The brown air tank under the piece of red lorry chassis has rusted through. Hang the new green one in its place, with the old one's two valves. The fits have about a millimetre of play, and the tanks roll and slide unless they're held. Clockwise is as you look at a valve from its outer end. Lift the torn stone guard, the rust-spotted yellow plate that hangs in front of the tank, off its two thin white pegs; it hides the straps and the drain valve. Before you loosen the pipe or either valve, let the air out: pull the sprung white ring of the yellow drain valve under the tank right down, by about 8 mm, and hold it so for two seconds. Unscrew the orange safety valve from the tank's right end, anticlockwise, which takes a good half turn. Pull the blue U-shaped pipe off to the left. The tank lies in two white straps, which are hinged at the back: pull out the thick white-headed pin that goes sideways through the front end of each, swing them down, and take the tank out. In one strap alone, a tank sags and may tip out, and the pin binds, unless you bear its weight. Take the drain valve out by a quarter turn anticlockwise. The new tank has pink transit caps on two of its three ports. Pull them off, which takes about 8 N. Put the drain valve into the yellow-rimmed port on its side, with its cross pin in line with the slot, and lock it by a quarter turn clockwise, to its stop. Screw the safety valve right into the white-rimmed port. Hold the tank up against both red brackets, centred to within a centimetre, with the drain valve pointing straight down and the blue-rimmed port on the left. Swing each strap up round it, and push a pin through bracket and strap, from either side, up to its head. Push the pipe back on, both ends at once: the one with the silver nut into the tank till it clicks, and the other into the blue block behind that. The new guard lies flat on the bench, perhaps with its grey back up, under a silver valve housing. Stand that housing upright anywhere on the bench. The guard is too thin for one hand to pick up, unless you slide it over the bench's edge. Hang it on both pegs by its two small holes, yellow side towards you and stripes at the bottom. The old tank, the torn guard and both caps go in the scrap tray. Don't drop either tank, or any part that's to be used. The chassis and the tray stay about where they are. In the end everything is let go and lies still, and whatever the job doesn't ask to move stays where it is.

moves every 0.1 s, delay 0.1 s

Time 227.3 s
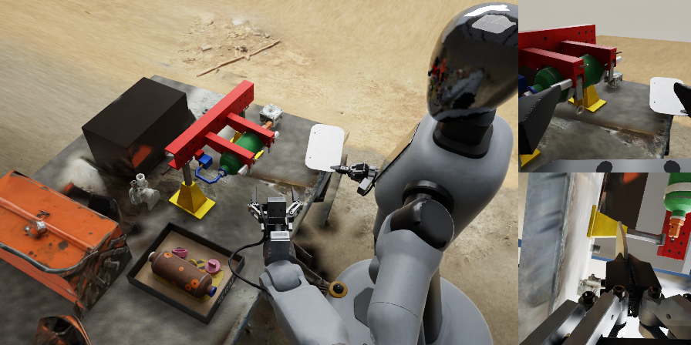C549 R565784501402500520496403477003e681711522 L514727435496506600600499504097e544682286

R492495494546488488498e543493460 L504503498500501492460
R491496494549487488498e527488478 L509506495500503484460
R489496491550486488498e513483496 L516513491500506472460
R487494488548485488498e504481507 L520518487499507462464
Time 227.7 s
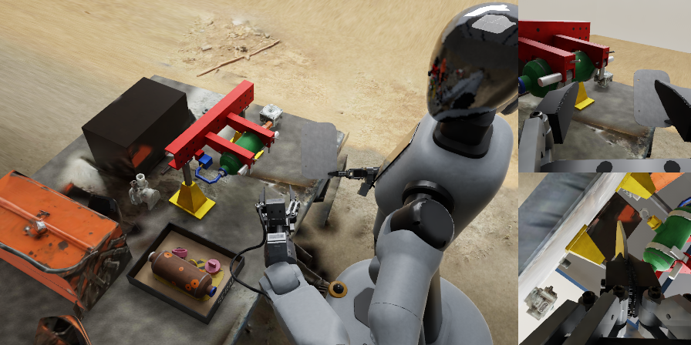C549 R562784494400508504492427432003e693709511 L517728434501505600598482500064e544682286

R485492483546484491498 L523522485497508457476
R484490479543484495498 L524521485496509455487
R482491475538483499498e500502499 L524522484493510454500
R481492474535482501498e499507498 L524523484491510455500
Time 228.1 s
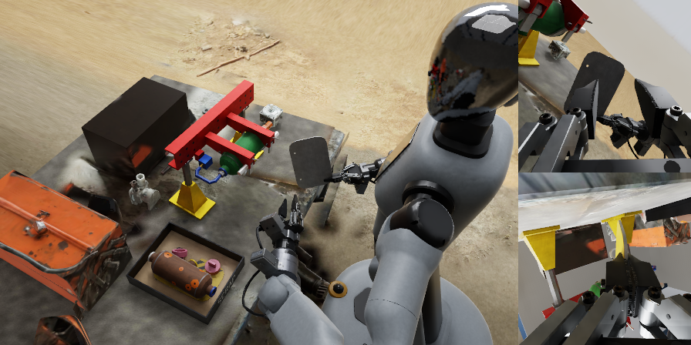C549 R557784485403522489507483402003e693705514 L526735429516503599567427491035e541680288

R480492476535483501498 L523521485490509458500
R480491476534482500498 L523520485490509460500
R487491483519489502498 L513513491494505477500
R490488491525487499498e395441586 L507510494495503487500
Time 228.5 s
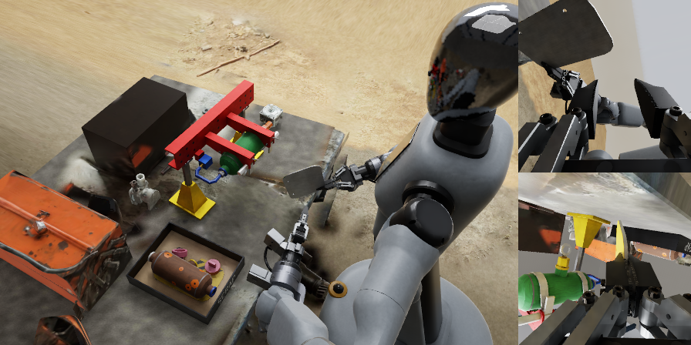C549 R549782475406527478528523407003e686706519 L535742423530501595516401496034e533677293

R500495498525491503498e355436582 L503504497498502493500
R496485501537487507498e311422573 L505506496497502491500
R496473512552484512498e259399555 L504505497498501493500
R496459526567480517498e255377540 L502504498499501497500
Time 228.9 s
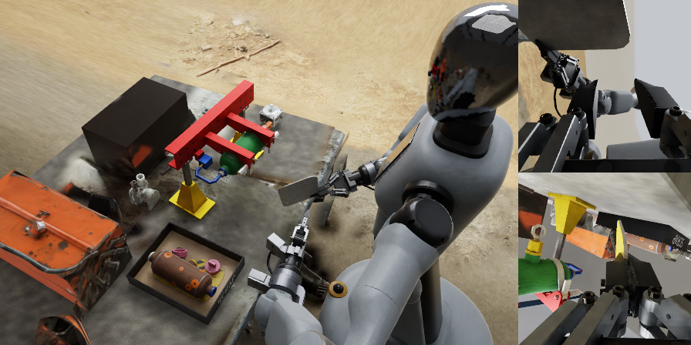C549 R543778463407524474533528410003e664705534 L537744422533501594503400500034e529676295

R496444545582481523498e263363527
R497431564596483529498e284350514
R495419580604489536498e318355506
R490405589609493543498e359366499
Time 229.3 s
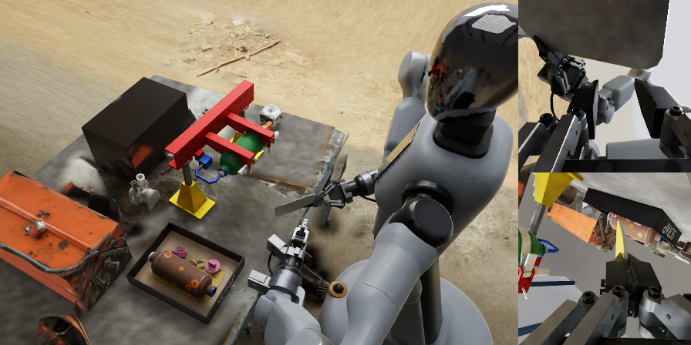C549 R537772451406520473534547418003e631702540 L537744422534501594501400500034e528676296

R489405587599495542498e410383496
R488412564578496537498e459413496
R495445530542497522498e488453498
R500482505510498507498
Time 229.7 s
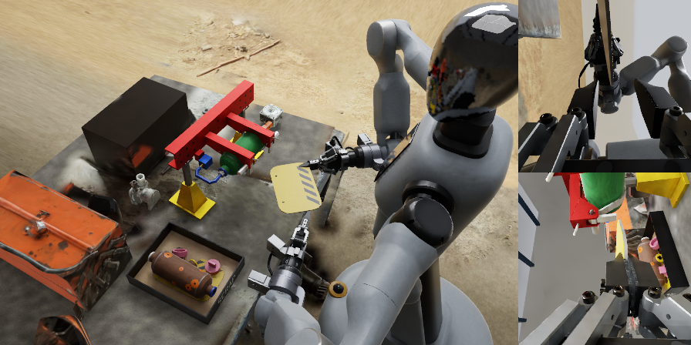C549 R533748473402504482505600495003e602676541 L537744422534501594501400500034e528676296

R502499499
R500498499
R500497499
R500497499
R500498500
R500498500
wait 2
R499499500500500500498 L504500508
L507501515
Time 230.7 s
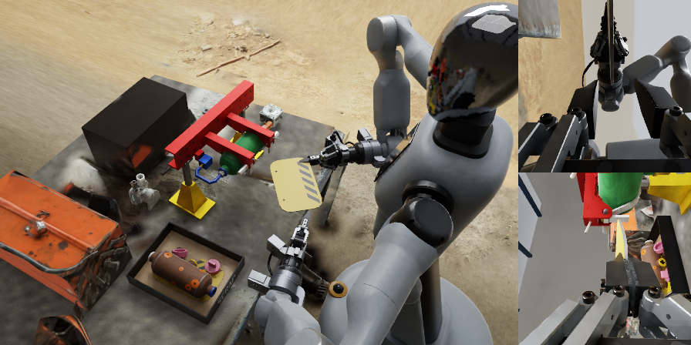C549 R533746473402502482503600499003e602673541 L537745422534501594501400501034e527676297

L511500521500500499500
L512500523
L512500521500501499500
L510500519
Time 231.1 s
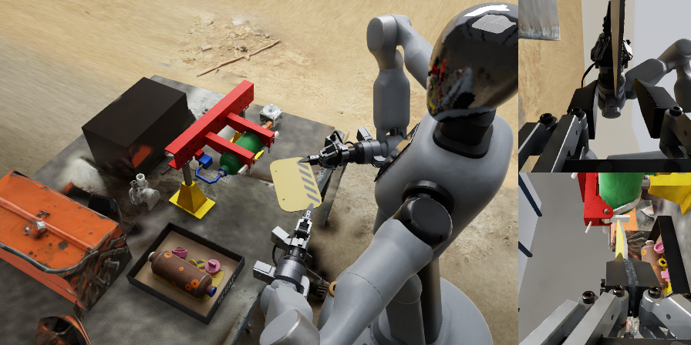C549 R533745473402502482503600499003e601672541 L540745430533501594500400501034e519675303

L506500511500500499466
L503499503500500499466
L501499500500500500477
hold
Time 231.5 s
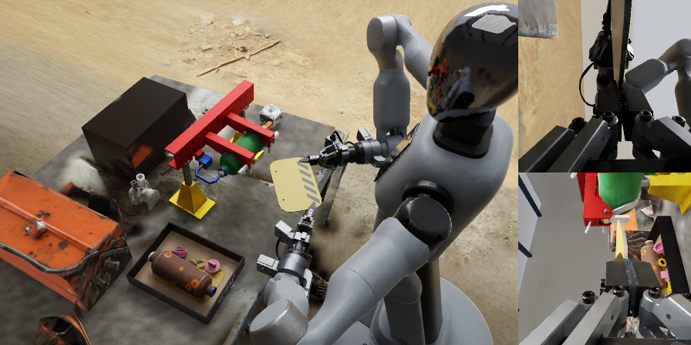C549 R533746473402503482503600499003e601672541 L542745434533500594499400501003e515675307

hold
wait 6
R500500500500500500528
R500500500500500500528
R500500500500500500522
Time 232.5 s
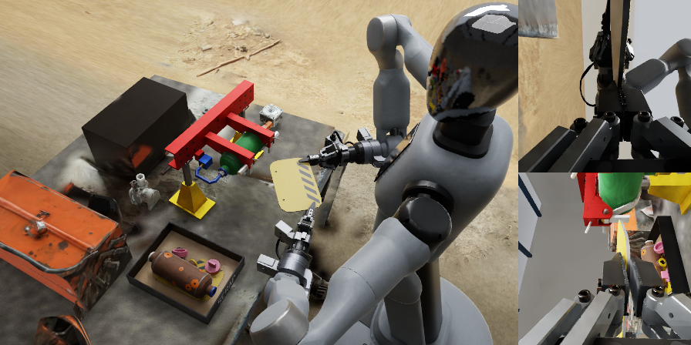C549 R532745473402502482502600499023e601672541 L543746434534501594499400502003e516675307

R501501501500500500507
hold
hold
R501502501
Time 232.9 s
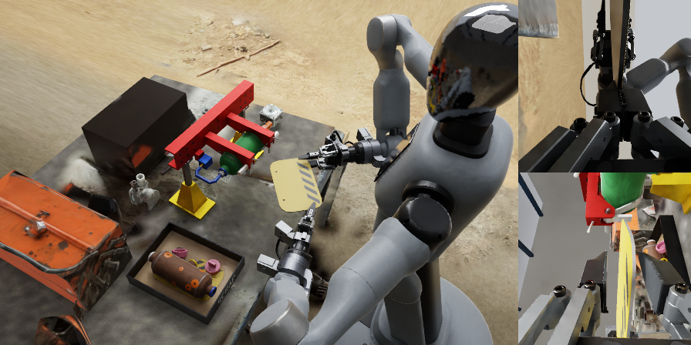C549 R532745473402502481502600499029e603673541 L543745434534501594499400501003e516675307

R504502511501505500500
R507502521501510500500
R511502533500516499500
R512502541499520498500
R510513547495521493540
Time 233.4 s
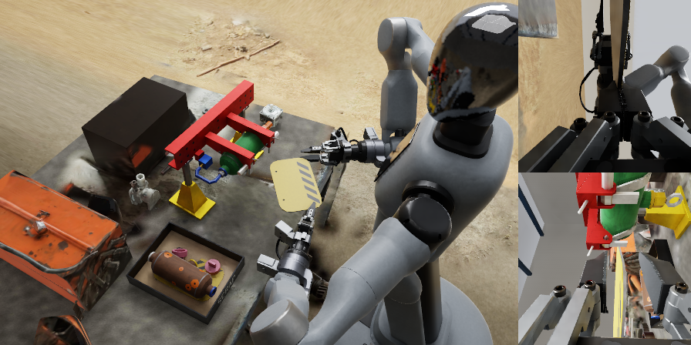C549 R536746484400503498503600500029e613676544 L543745434534501594499400501003e516675307

R506522550491520488540
R504528551487519485540
R503529552485519484539
R508529547479519483528 L497502501500502507498
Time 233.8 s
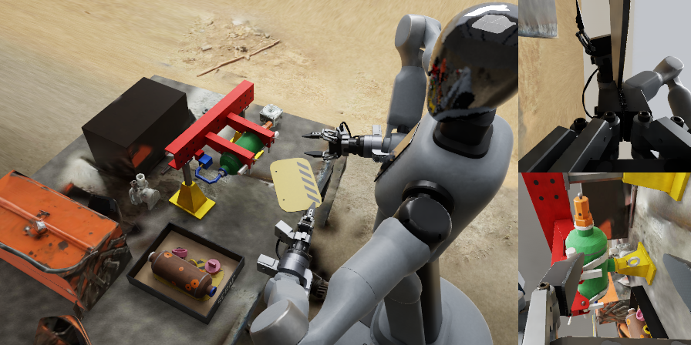C549 R539757505406524525520596483076e628675546 L543745434534501594499400501003e516675307

R514528543474520483516 L495504501500504513498
R516519525469518486500 L488506503501507524498
R515510510466516489500e561477488 L485508504501510532498
R510492488462510494500e585495477 L479507506502512535498
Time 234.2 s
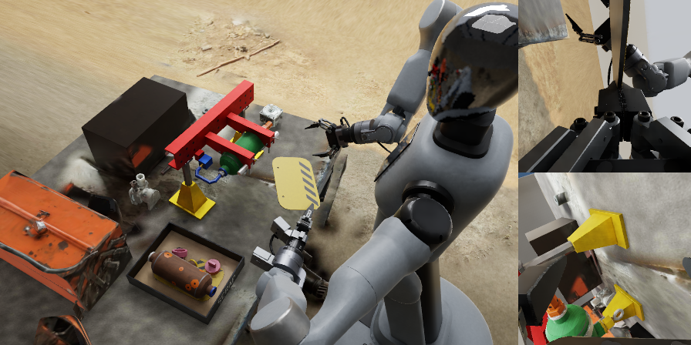C549 R545770518425558531532573440097e645665544 L541748434540510591524403500003e515673308

R504477475461507499500 L476506508503514535498
R500461460461503504500e468394475 L471506511505515534498
R493451449462502504500e405351465 L468505513506516533498e485489522
R498462471477502501500e418382466 L479503508503509520498e492495512
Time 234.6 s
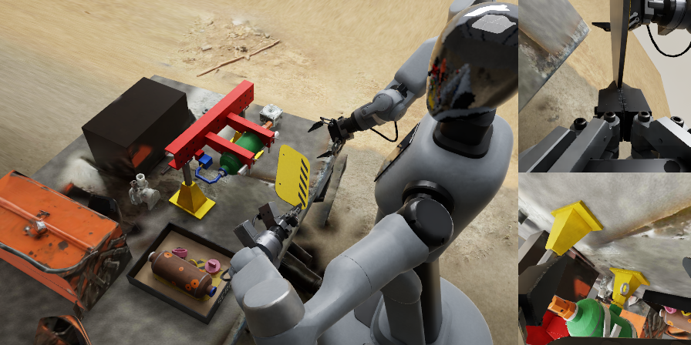C549 R546763507427568504528536411097e658651538 L533750437550527582565426485003e511668313

R499477492491502501500e455438474 L489499505501502506498
R502495500
R503502500
hold
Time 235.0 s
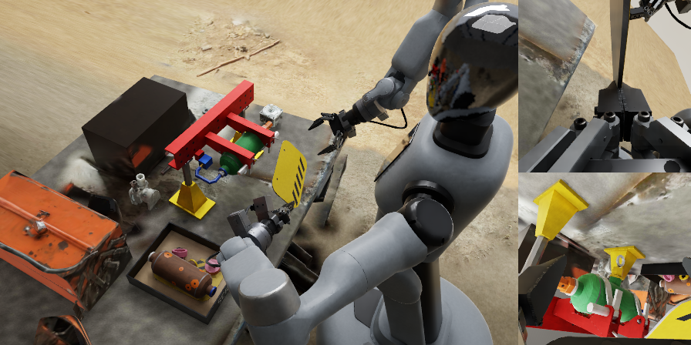C549 R546755503426567496526523406097e640625530 L529750439551532580572434480003e509666316

hold
R496481481493499500500 L487503507503508513498
R496481481493499500500 L487503507503508513498
R495487491 L489498506501503506498
L498500500
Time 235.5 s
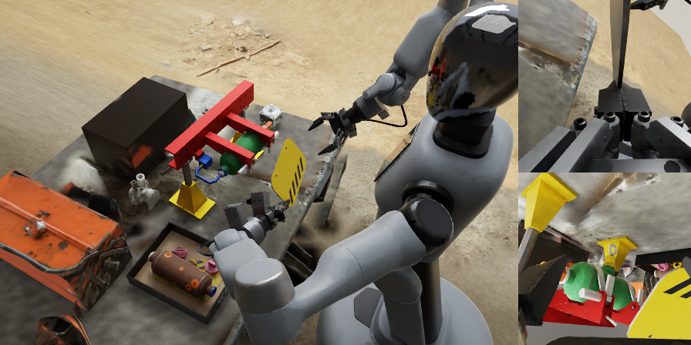C549 R545750498426567491527518405097e642623528 L526751441553536577577442473003e507665320

hold
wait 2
L495501503502503505498
L490501506503506509498
L482501511504510514498
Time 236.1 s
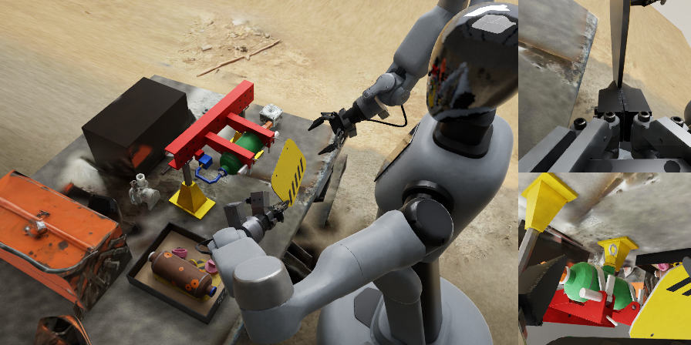C549 R545750498426567492527518405097e642622528 L525752441554537575579446470003e506664322

L478503514505513517498
L474503517505514518498
L472503517505513518498
L471499517503508512498
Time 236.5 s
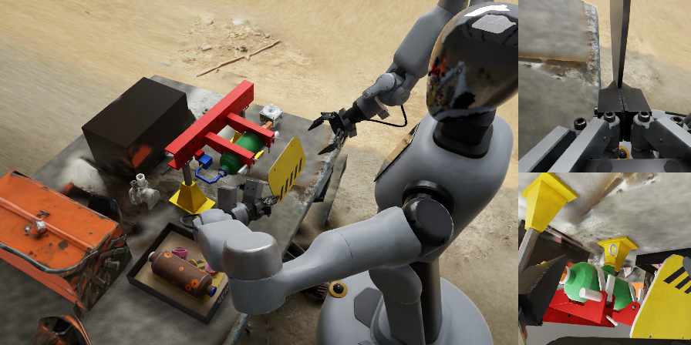C549 R545750498426567492527518405097e642622528 L518753446558546567581468452003e501662332

L472495517501503506498
L476495514
L480495513e496506509
L488498507e497507504
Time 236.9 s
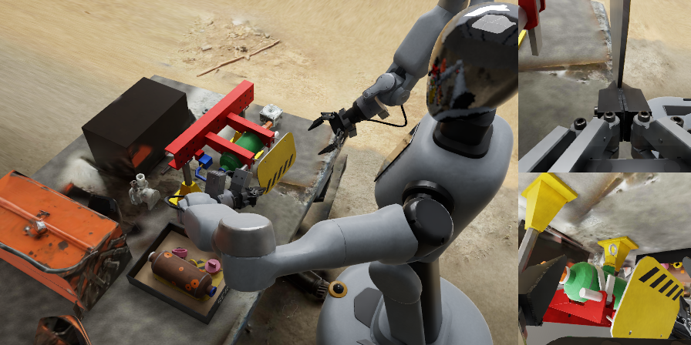C549 R545750498426567492527518405097e642622528 L508751452558550565581475447003e499661340

L495499503
hold
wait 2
L499501502501500499498
L497503503
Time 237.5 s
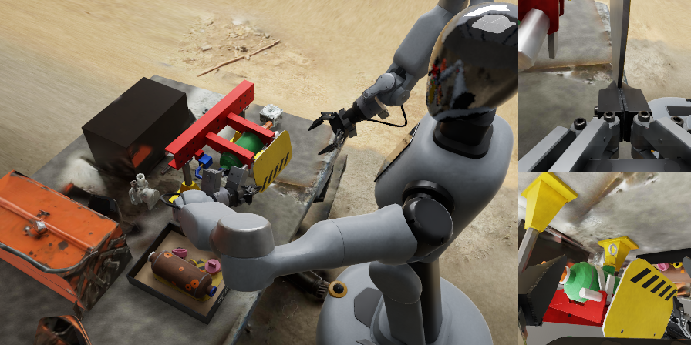C549 R545750498426567492527518405097e642622528 L506751453558549565581475447003e498662341

L496504504501500498498
L496503505
L496502503
L498500502
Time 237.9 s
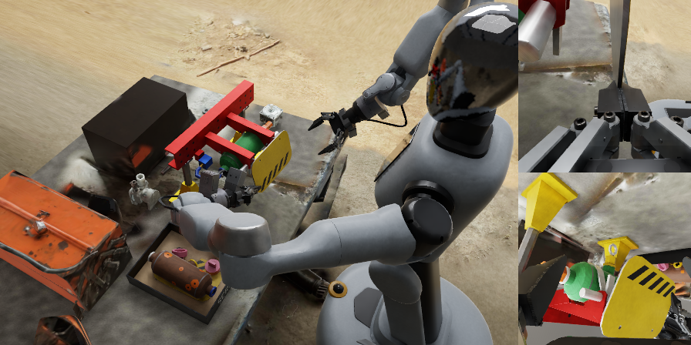C549 R545750498426567492527518405097e642622528 L505753454559548565580474446003e497664343

L499499501
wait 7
L498500502
L497501503
L496502503
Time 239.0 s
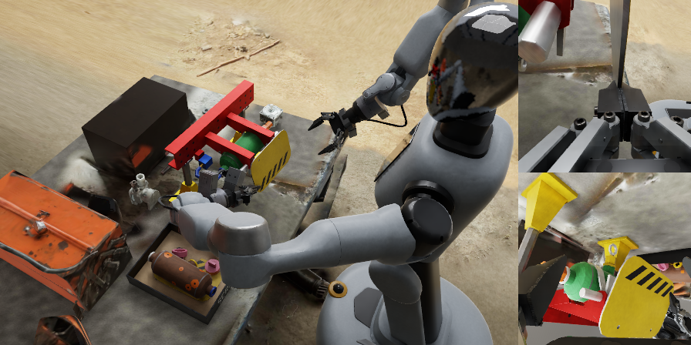C549 R545750498426567492527518405097e642622528 L505753455559548565580474446003e497665343

L495501502
L496501502
L496501503
L497500502
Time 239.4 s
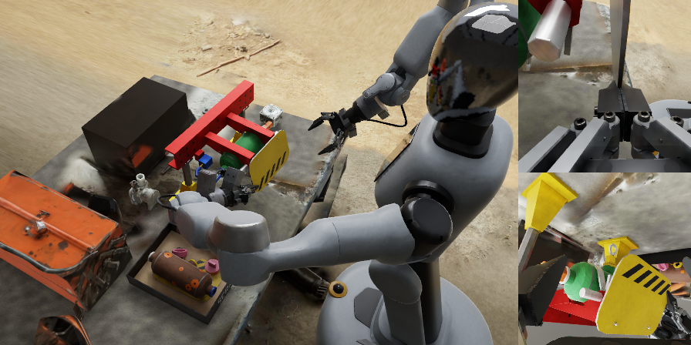C549 R545750498426567492527518405097e642622528 L504753456559548565580474446003e496665345

hold
hold
hold
L497501502502500502498
L495501503503500504498
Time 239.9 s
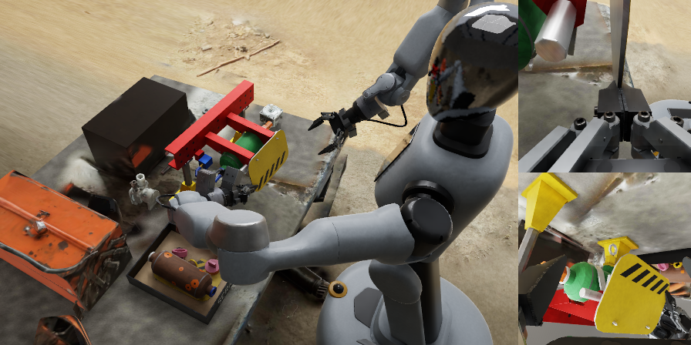C549 R545750498426567492527518405097e642622528 L503754456559548566580475446003e496665345

L493502504504500506498
L493502504504500506498
L493501504504500506498
L493501504504500506498
